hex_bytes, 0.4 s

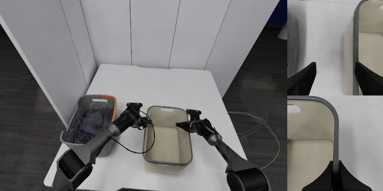R 279 751 488, 0 84 54, 99 7 -12, 5. L -17 691 466, 10 89 45, 99 -8 -7, 65. Camera 938, 2 71 70, 100 -3 0

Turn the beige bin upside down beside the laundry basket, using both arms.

7D67917FE8127EC7E5FFF80C86782D80B7E680166D
